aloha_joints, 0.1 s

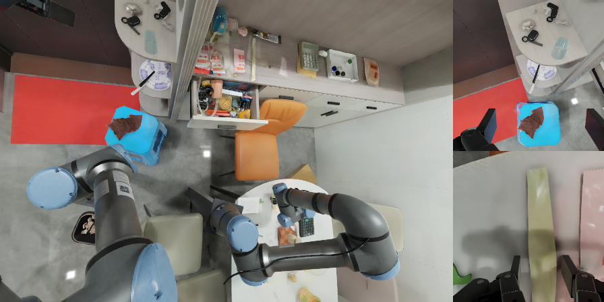R joints -141 -139 -132 1 93 -71, 170 -706 16, 5 2 -100, 33 -94 -1, 43. L joints -44 -54 -111 -84 69 41, 379 373 645, 49 0 -87, 0 -100 0, 88. Camera 143 60 1086, 19 -30 -94, 29 -89 34
[-0.769, -0.942, -1.935, -1.458, 1.212, 0.714, 1.00, -2.455, -2.427, -2.300, 0.026, 1.623, -1.236, 0.49]

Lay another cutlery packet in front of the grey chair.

[-0.769, -0.942, -1.935, -1.458, 1.212, 0.714, 1.00, -2.455, -2.392, -2.311, 0.002, 1.623, -1.241, 0.53]
